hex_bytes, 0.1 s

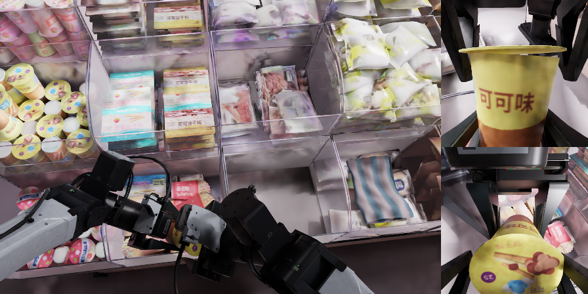R -41 605 101, -71 68 19, 26 1 96, 80. L -72 642 116, 87 43 -24, -26 -1 -96, 53. Camera 945, 1 90 44, 100 -1 0

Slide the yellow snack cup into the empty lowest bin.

8068027FC80B7FB7FF49E7FE80C8017F67FE7F0816
